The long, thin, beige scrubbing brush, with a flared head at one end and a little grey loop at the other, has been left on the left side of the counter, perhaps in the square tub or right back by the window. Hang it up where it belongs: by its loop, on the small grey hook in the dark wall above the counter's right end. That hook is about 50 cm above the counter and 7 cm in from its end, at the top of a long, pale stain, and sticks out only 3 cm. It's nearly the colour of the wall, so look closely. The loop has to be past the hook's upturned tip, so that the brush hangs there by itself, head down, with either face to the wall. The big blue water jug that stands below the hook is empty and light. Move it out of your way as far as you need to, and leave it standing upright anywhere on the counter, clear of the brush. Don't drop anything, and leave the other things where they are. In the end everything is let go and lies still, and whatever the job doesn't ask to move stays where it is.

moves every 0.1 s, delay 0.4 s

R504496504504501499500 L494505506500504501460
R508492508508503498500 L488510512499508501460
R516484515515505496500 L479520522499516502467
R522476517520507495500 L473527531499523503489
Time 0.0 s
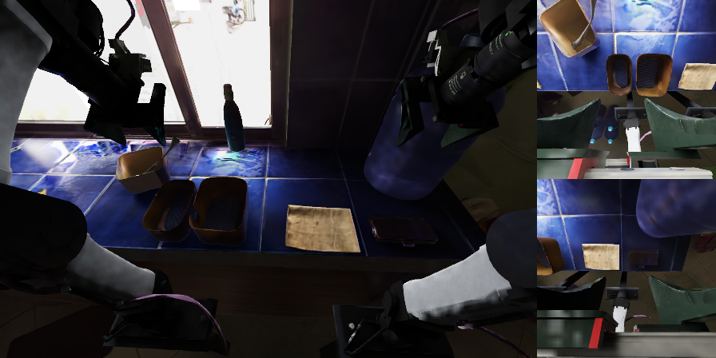C546 R577563335501588547600501497087 L431565343504588547600499493087

R524470515524509494500 L471530534499528504494
R523468514525509494500 L470530536499532504500
R523468514525509495500 L470529536500533503500
R524469514524509495500 L469526539503534503500
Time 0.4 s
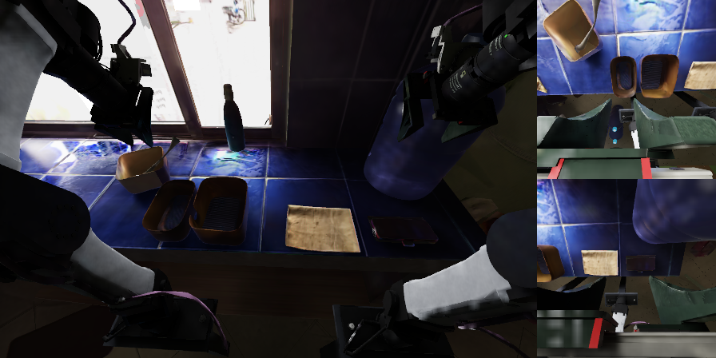C546 R582561341505582557600499493087 L424571349506589545599501485037

R523471514524509496500 L468521542505534504500
R522471514524510496500 L468518543507534504500
R522470513524510496500 L468520543506534504500
R523469513523510496500 L469522540504533504500
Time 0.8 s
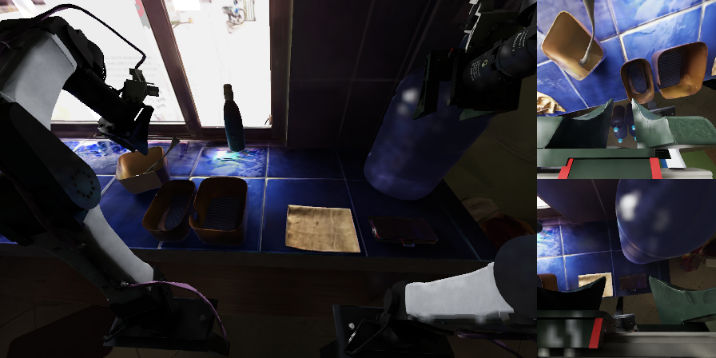C546 R591552349517562577598494483087 L413584358515593534591500459037

R524470512523511496500 L474524538505532504500
R524470512523511497500 L478525536505530503500
R521473509521510498500 L486523528505525502500
R520475506519509498500 L492521525505521502500
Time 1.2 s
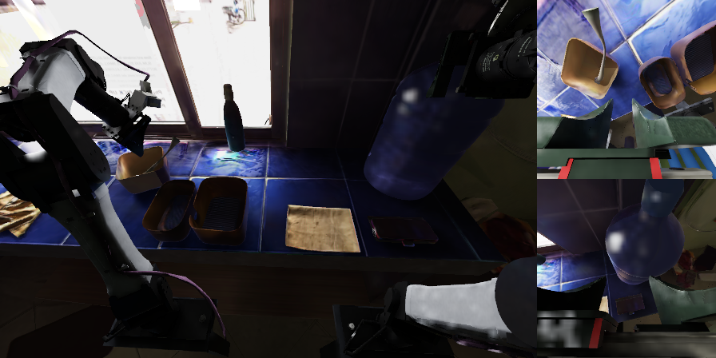C546 R598543357527537589596494473087 L402594371522593528574503433037

R515479503515508499500 L496515518505516501500
R512483500512507499500 L498510517505513501500
R508487498508505500500 L499503514505509500500
R505491496505503500500 L500499512505506499500
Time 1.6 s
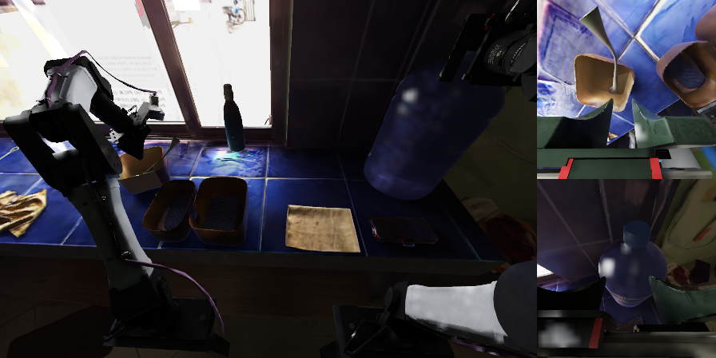C546 R606535364537513592593496463087 L396605379526594521555504417037

R503492496503502500500 L501497509505504499500
R503492496503502500500 L502496508504503499500
R502492496503502500500 L503497507504502498500
R502492496503502500500 L502497507504501498500
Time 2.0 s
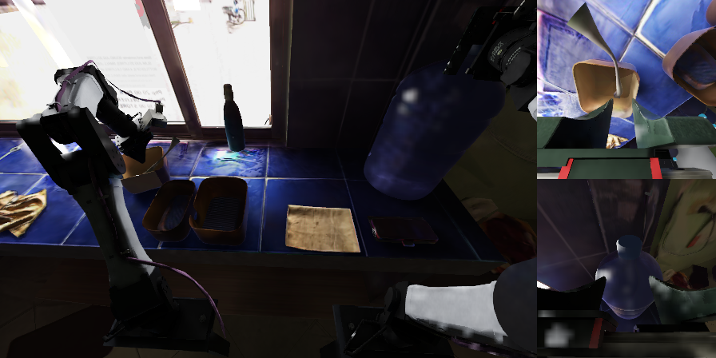C546 R608533365541506591591499459087 L394608381527594520547505412037

R502492496503501500500 L502497506503501498500
R501493496 L502498505
R500494497 L501499503
R498494498
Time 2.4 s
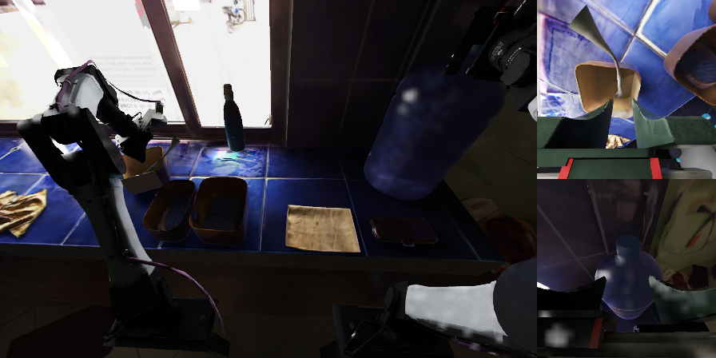C546 R609533365541506591591499459087 L395608381527594521546506411037

R498496498
R499497499
R499498500
hold
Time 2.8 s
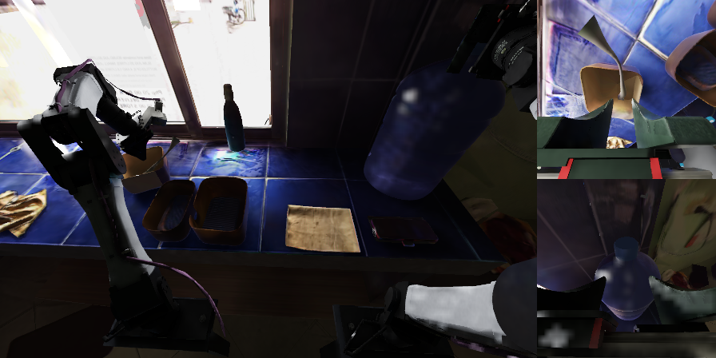C546 R609532364542505591591500458087 L395607383529593523545508411037

hold
R505499513 L498512502499500500500
R510498526 L497525505497500499500
R514499534 L498535505496500498500
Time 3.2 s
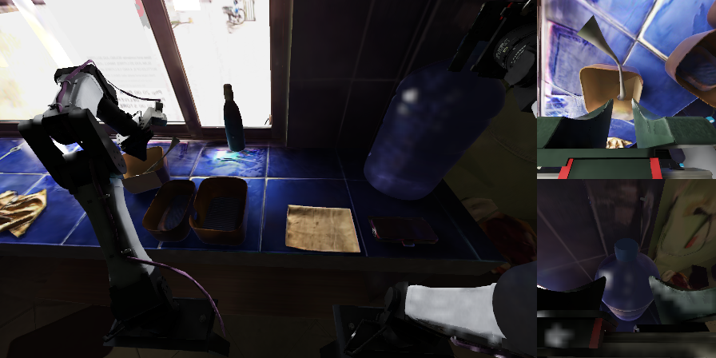C546 R609531364542504591591500458087 L395607383529593523545508411037

R514501535 L500540502494500498500
R509498523 L502529499495500498500
R507493520 L504521497496500499500
R507491519 L505518498
R507493520 L506518497497499499500
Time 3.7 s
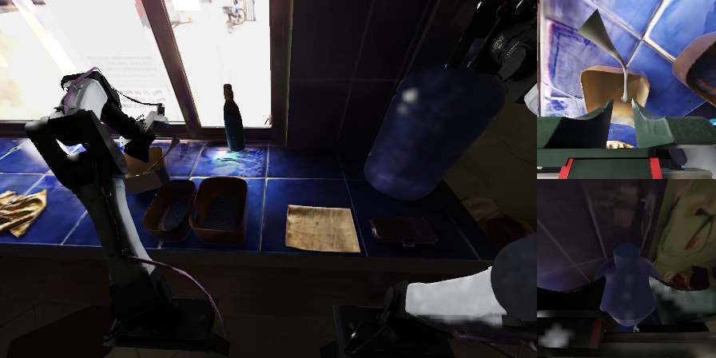C546 R613533371542505591591500458087 L394614386529593522545507411037

R506498516 L506512496497499499500
R505498515 L507509496
R504496514 L507509497
R505495514 L508510497
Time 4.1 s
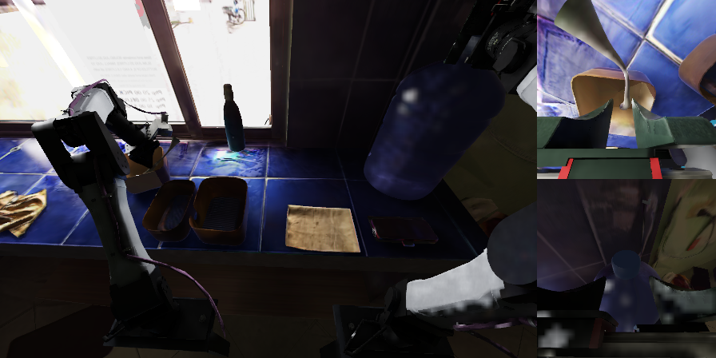C546 R615531376542504591591500458087 L393620387529593521545506411037

R505497514 L509510497
R505497514 L509509497
R505498514 L509508497
R504498512 L507506497
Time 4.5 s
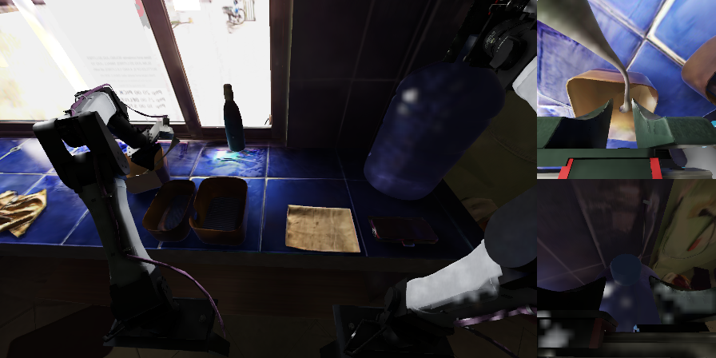C546 R616532379542504591591500458087 L394622387530593521545506411037

R503498510 L507504496
R502497508 L506503496
R501496507 L506503496
R501497507 L506503496
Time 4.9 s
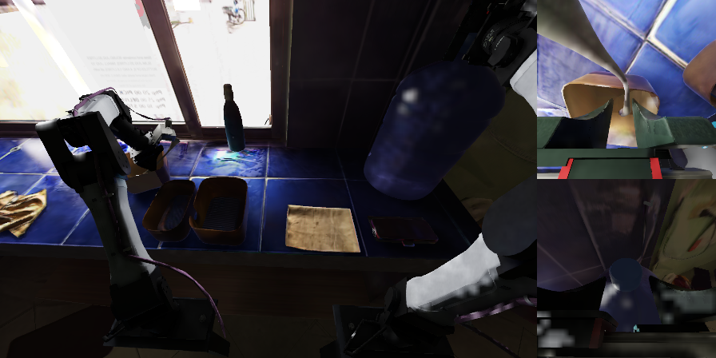C546 R617532381542504591591500458087 L394624387530593521545505411037

R501497507 L506503496
R501499505 L505501497
R500500503 L502498499
L500496499
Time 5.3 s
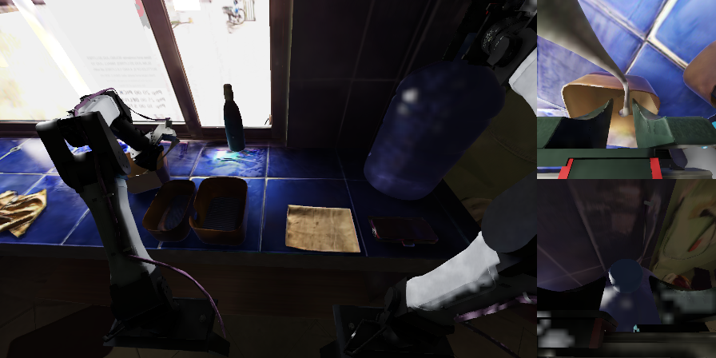C546 R618531382542504591591500458087 L395625387530593520545504411037

L499496500
L499496500
L499495500
L499495500
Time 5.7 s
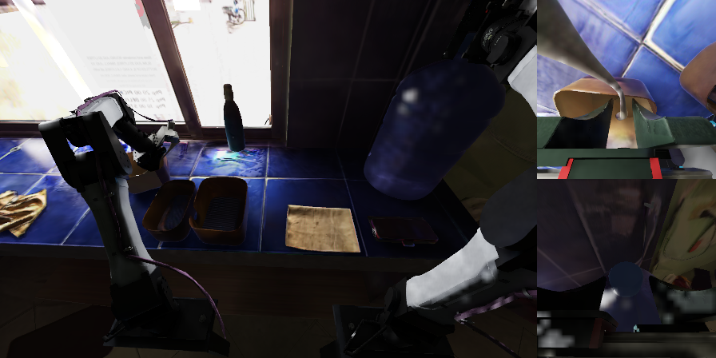C546 R618531383542504591591500458087 L396626386531593518546502411037

L499495500
L499495501
L499495501
L499495501
L500496501
L500498500
hold
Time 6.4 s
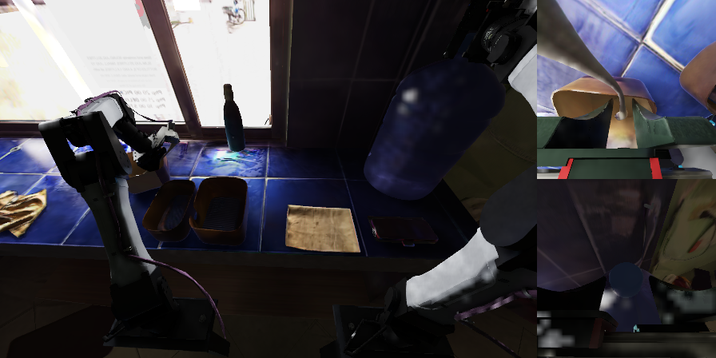C546 R618531383542504591591500458087 L396626386530594518546502411037

hold
hold
hold
hold
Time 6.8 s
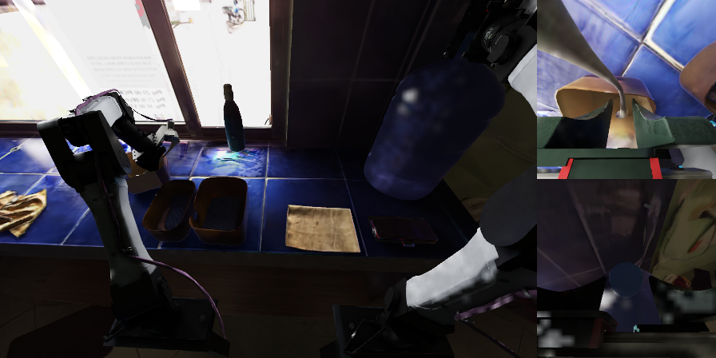C546 R618531383542504591591500458087 L396625386530593519546503411037

R500500500500500500460 L500501500500500500463
R500500500500500500460 L500500500500500500463
R500500500500500500460 L500500500500500500485
R500500500500500500460 L500501500500500500489
R500500500500500500460 L500501500500500500489
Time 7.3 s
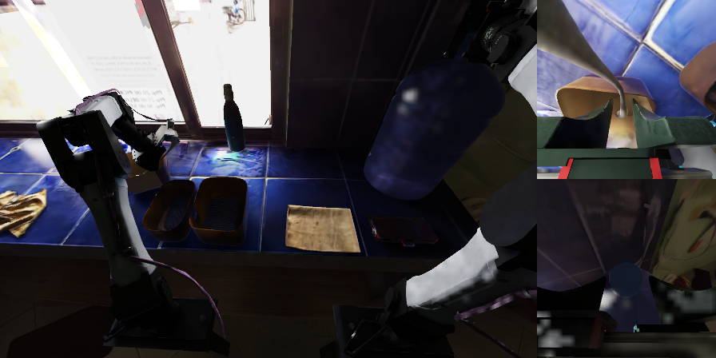C546 R618531383542504591591500458069 L396625386530593519546503411016

R500500500500500500460 L500501500500500500489
hold
hold
hold
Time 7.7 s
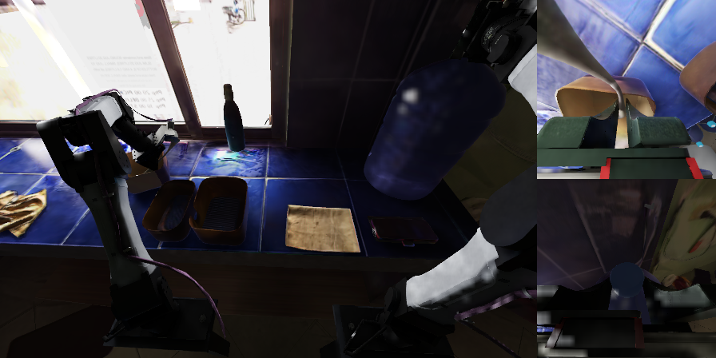C546 R618531383542504591591500458058 L396625386530593519546504411012

hold
R500497500 L502493500501500501490
R499493500 L504486501502501501490
R498486500 L508472502504501503490
R497480500 L511460503506501504490
R494474499 L513450503508501504490
R491469498504500498490 L514448503508500504490
R484467498505499498490 L515450502509501503490
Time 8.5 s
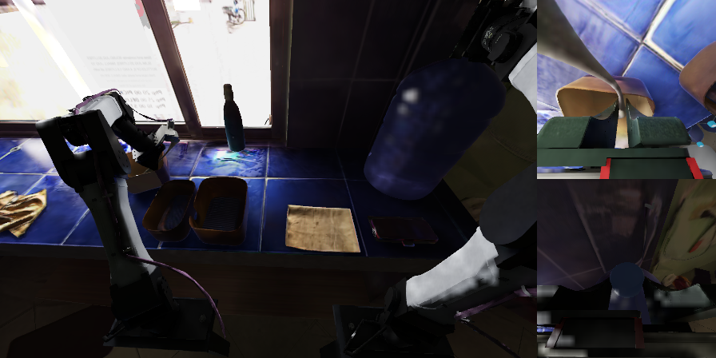C546 R618531383542506591591500458058 L397624386529594520546505411012

R477465498506498498490 L516451503510502503490
R470465498507497497490 L525452498513504501490
R465465498508497497490 L533454494516507499490
R463466497509496498490 L546460488520511495490
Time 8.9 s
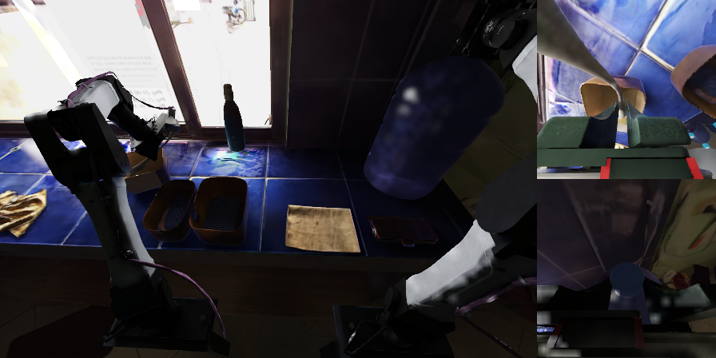C546 R618531385543511590590499457058 L401610387526593527543514411012

R463466495509497498490 L556465485522515492490
R463466493509497498490 L563469481522518490490
R463466492509497498490 L565470481523520490490
R463467491509498498490 L566470482523521489490
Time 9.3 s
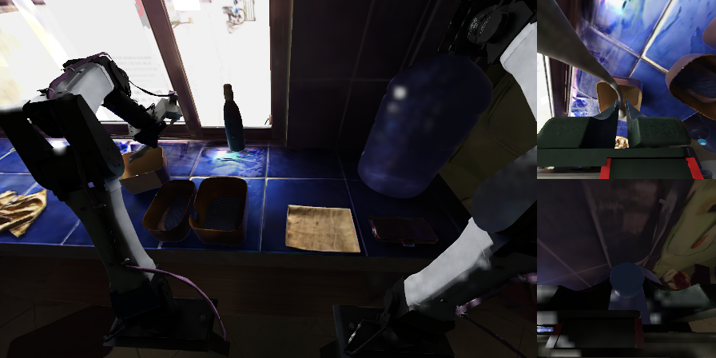C546 R609530388540512591592498460058 L410596386525588541537531412012

R464467489509498499490 L566470481523521489490
R465467489509498499490 L566470481522521489490
R466467488509498499490 L566471479522521490490
R467467488509499499490 L565472479521521490490
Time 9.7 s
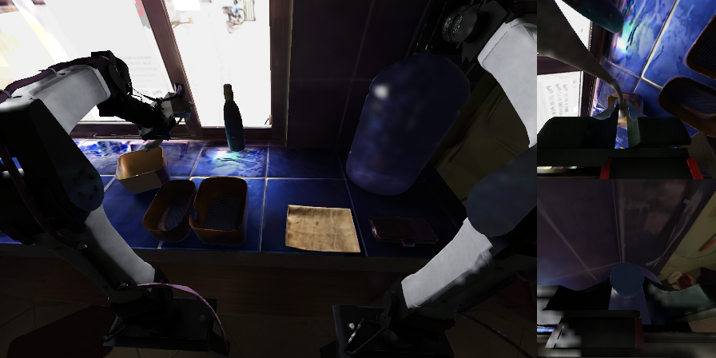C546 R598530391536512593593497464058 L429585380539572558525552418012

R467467488509499500490 L564474478520520489490
R470469488509499500490 L563475478518520489490
R474469488510499500490 L562477477517520490490
R480472488510499500490 L560478477517519490490
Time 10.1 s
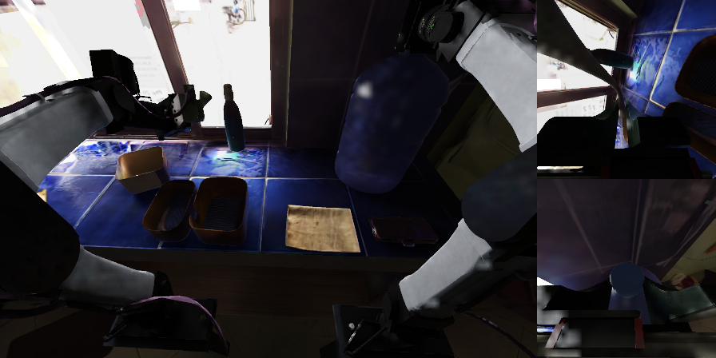C546 R586530393532512594595496468058 L450573375557549566512574434012

R486474488509500501490 L559479477517519491490
R494478487509501500490 L558481477516518491490
R497480487509502500490 L557481479515518492490
R499484486508502500490 L556482480515517493490
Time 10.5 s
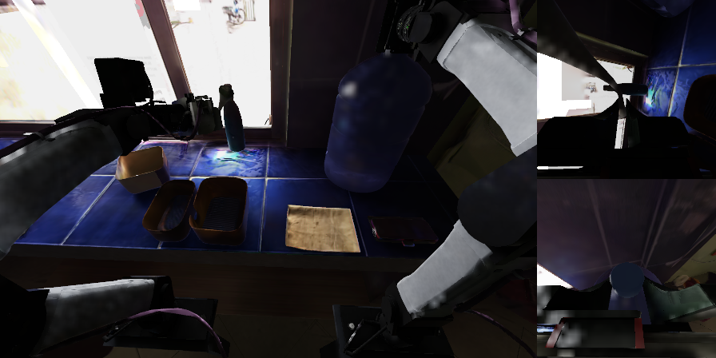C546 R576530394529512595596496471058 L471562368575523562507590458012

R499487484506501500490 L555482482516516494490
R499489484506500500490 L556485485516516494490
R498492485505500500490 L556490489515515495490
R497494487504499500490 L557492491515515497490
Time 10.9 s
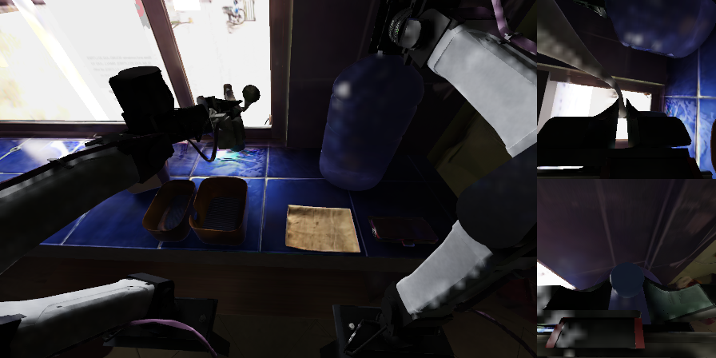C546 R575531395530509595595497470058 L491550359588500547510598483012

R497497488503499500490 L557489490517514497490
R496499489503499499490 L552483492519513497490
R496500490 L546476492520511496490
R496501490 L536478496516508496490
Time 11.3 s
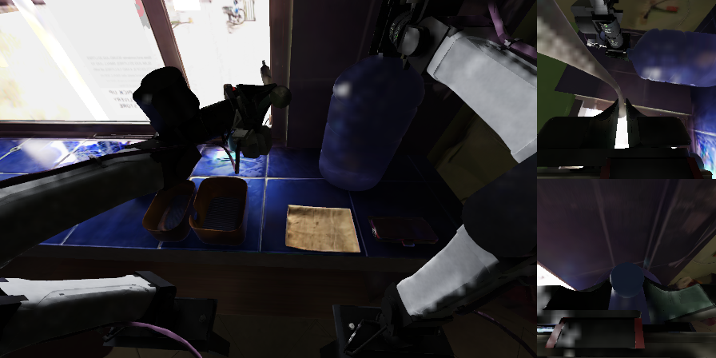C546 R575531394531506595595498469058 L511541350595482525517598503012

R496502490 L529483498513506497490
R496502491 L518490503508503498490
R495502491 L511493505505501499490
R495502492 L507495507
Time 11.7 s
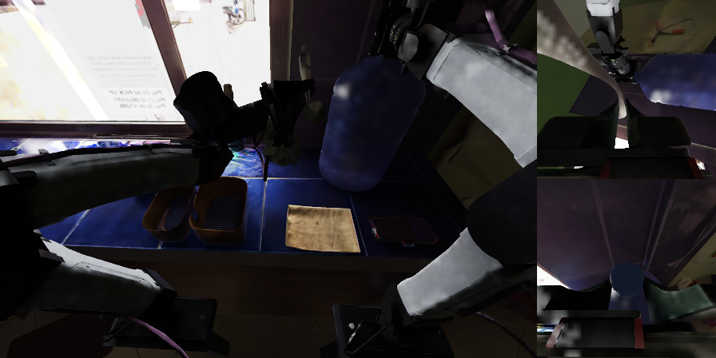C546 R576531393532504595595499468058 L526536345597475507524595519012

R495502492 L507495507
R495502492 L506495508
R495502493 L506496508
R496502496 L504498507
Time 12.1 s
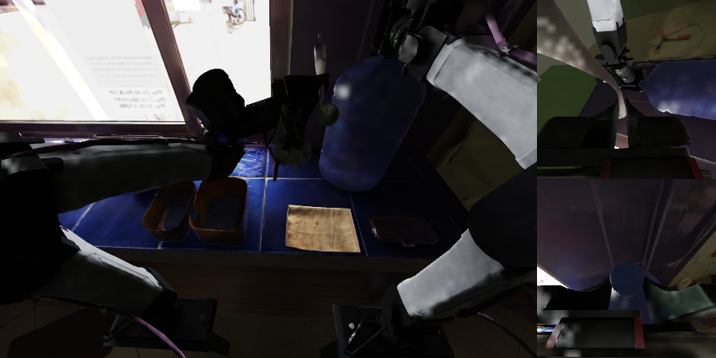C546 R576531393532503595595499468058 L529535344596474502525594523012

R498502498 L503499505
R499502499 L501498503
R499502499 L500498501
R499502500
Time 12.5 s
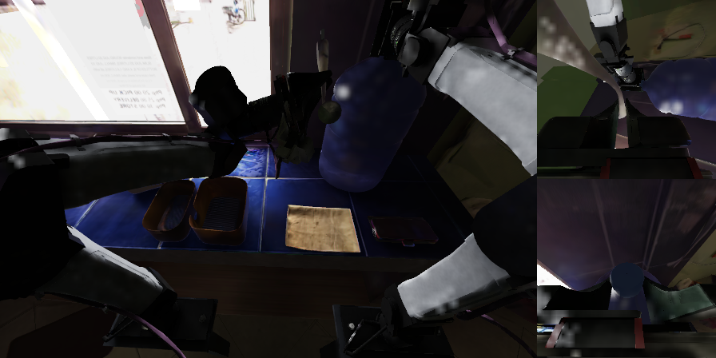C546 R575531391531503595595499469058 L530534345596473501525594525012

hold
hold
hold
hold
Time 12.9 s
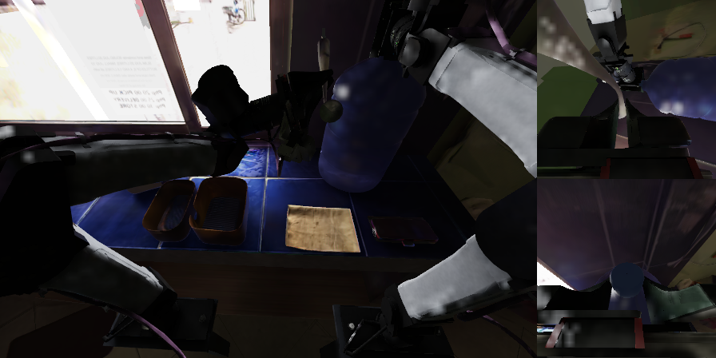C546 R575531391531503595595499469058 L531534345596473501526593525012

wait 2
R500501500500500500527
R500500500500500500527
R500500501500500500523
R503496500
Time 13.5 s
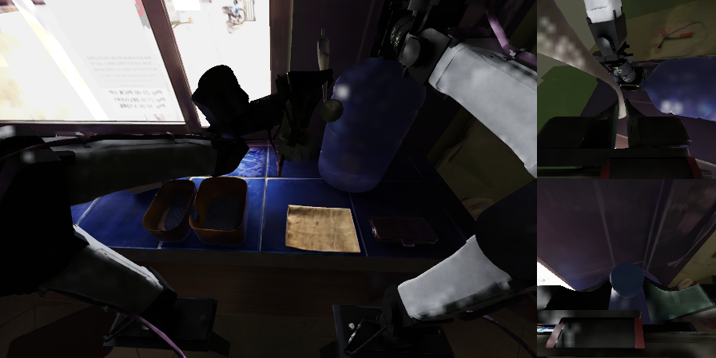C546 R575531391531503595595499469058 L531534345596473502526593525012

R501495493
R499495485
R495494471
R492492462502501502500
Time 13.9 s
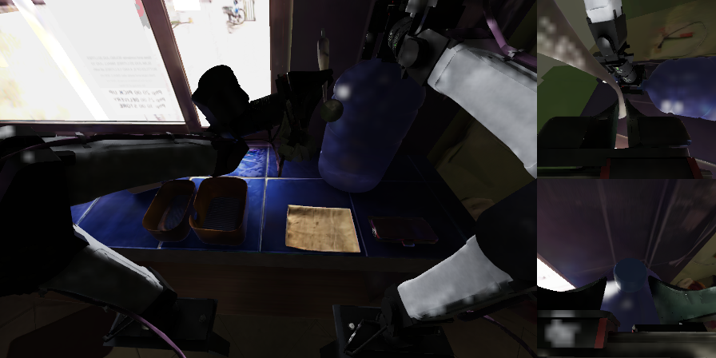C546 R574532391530504595595498470084 L531534345596473502526593525012

R490491459501499505500
R489491462500498508500
R485494470497494515500
R480496476495490520500
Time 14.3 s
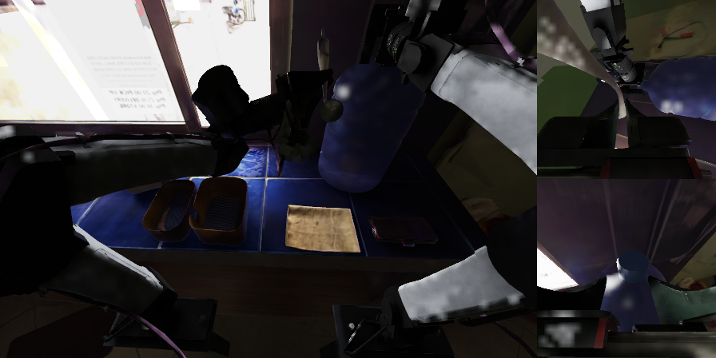C546 R570533384527506596596498473084 L531534345596473502526593525012

R474491482496486525500
R471479483499484528500
R470472480500483530500
R470472479499483531500
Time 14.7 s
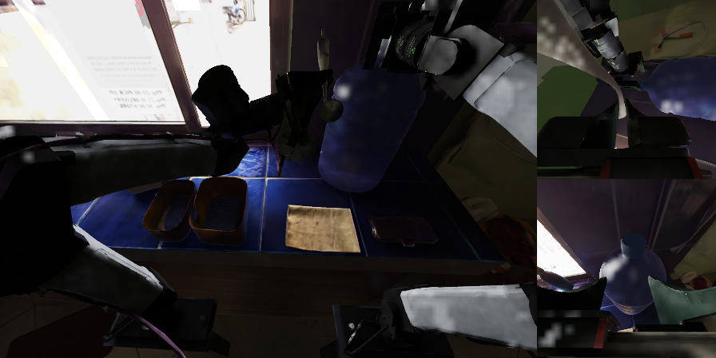C546 R565536371520518596598503479084 L531534345596473502526593525012

R469474479498482531500
R467476479497482530500
R467477479496481530500
R467477478496481530500
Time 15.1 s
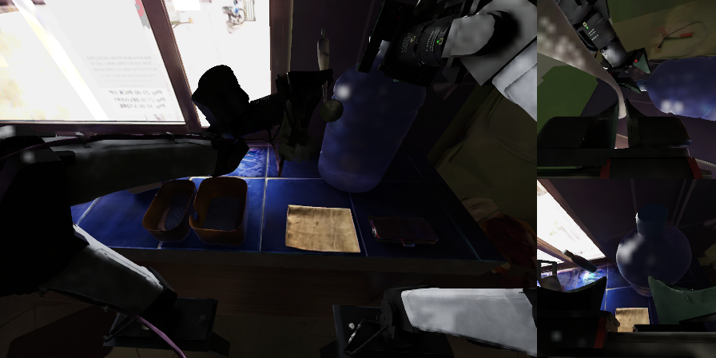C546 R556537364498530595596527493084 L531534345596473502526593525012

R468477477496481529500
R468478475495481529500
R472481476494483526500
R475486478493484523500
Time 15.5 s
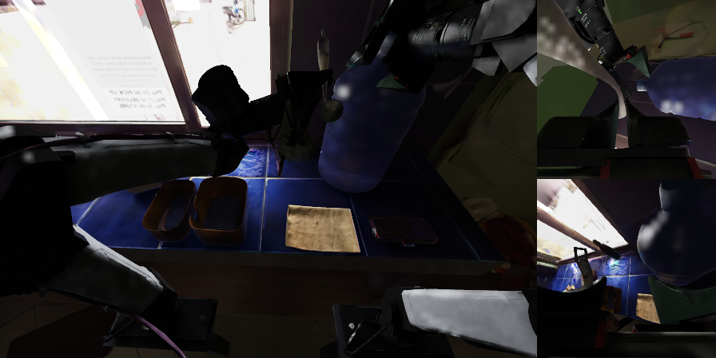C546 R546536358472534590584553506084 L531534345596473502526593525012

R481492484493488519500
R486495490494491515500
R493495496497495510500
R499494499499498507500
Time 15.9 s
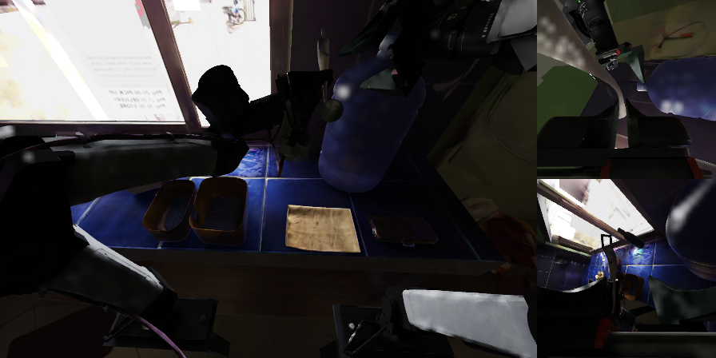C546 R536531350446529579564575516084 L531534345596473502526593525012

R502494502500500504500
R504494503
R504495504
R505495505
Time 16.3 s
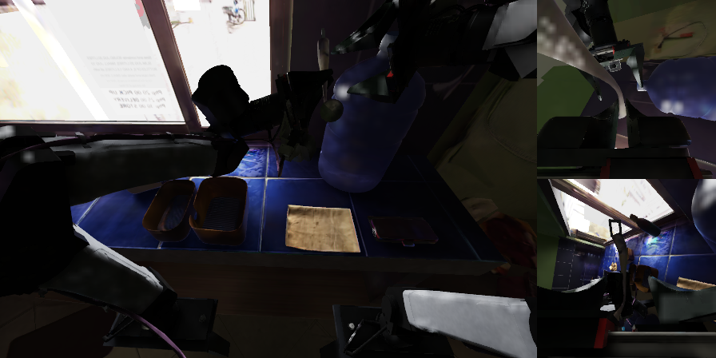C546 R532532347438527574556581517084 L531534345596473502526593525012

R504496504
R502497503
R501498502
R501499502
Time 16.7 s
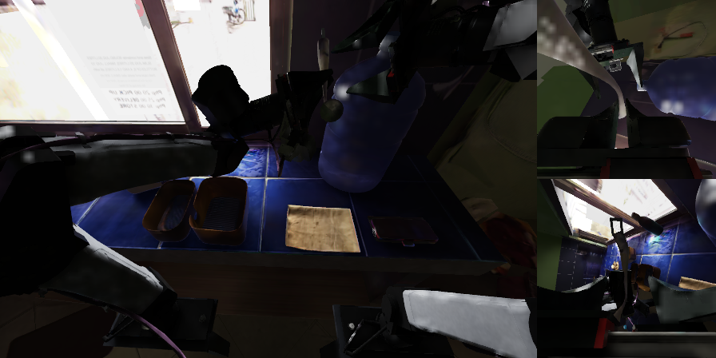C546 R533531347438526574554582517084 L531534345596473502526593525012

R501499502
hold
hold
R492501508501498500460
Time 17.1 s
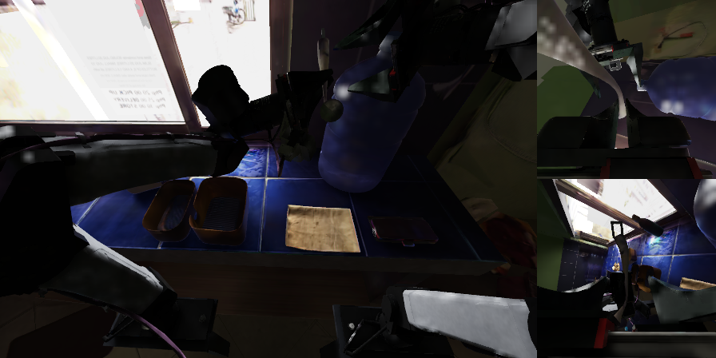C546 R533530348438525575554583516084 L531534345596473502526593525012

R486503514501496500460
R485506513500496500469
R486507512499498500490
R487505511499499500495
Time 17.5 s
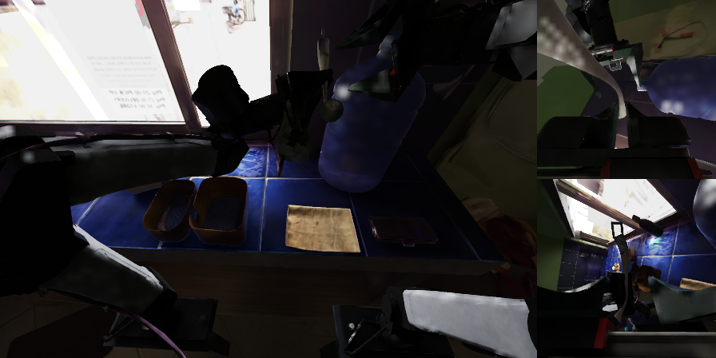C546 R533530348438524575554582518066 L531534345596473502526593525012

R489506511
R492507510
R494504509
R493502507
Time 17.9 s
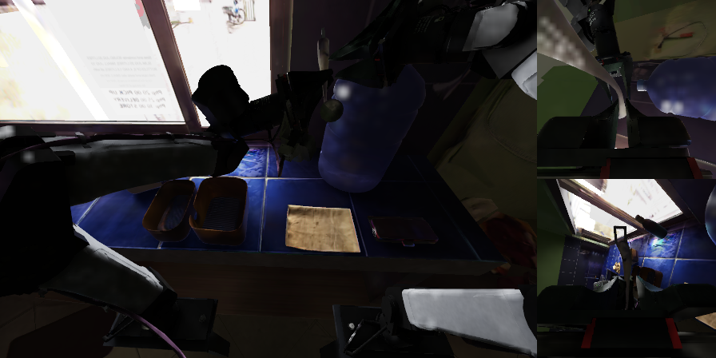C546 R528530352434523572552582522036 L531534345596473502526593525012

R492503508
R492503509
R493503509
R495503507
